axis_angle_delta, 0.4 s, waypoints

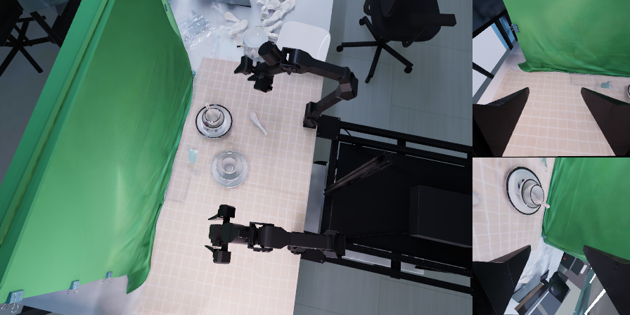R 353 -305 315, 78 -2 -62, 61 24 76, 85. L 355 333 309, 77 7 -63, 9 -100 -1, 85. Camera 258 353 1322, 5 -29 -96, -98 -19 0

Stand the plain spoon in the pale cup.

right position: -2.4 6.8 -12.8; rotation: -0.24 0.85 0.47 23.3; gripper: 8.6
left position: -0.1 0.2 0.1; rotation: -0.45 0.11 0.88 0.2; gripper: 8.6
